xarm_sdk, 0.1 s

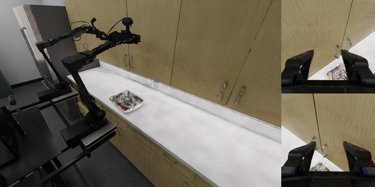R 445 -146 621, 75 60 -28, 63 -78 1, 65. L 443 145 612, 74 -57 -35, -61 -79 1, 65. Camera -228 -897 780, 61 59 -52, 70 -72 0
right.set_servo_cartesian([445.1, -145.6, 620.9, 178.8, -73.7, 40.0])
right.set_gripper_position(842)
left.set_servo_cartesian([443.1, 145.0, 612.2, 178.6, -69.7, -36.1])
left.set_gripper_position(844)

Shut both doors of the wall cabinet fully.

right.set_servo_cartesian([445.6, -146.2, 623.0, 179.0, -74.1, 39.8])
right.set_gripper_position(844)
left.set_servo_cartesian([442.6, 144.5, 614.0, 178.7, -70.1, -36.2])
left.set_gripper_position(849)
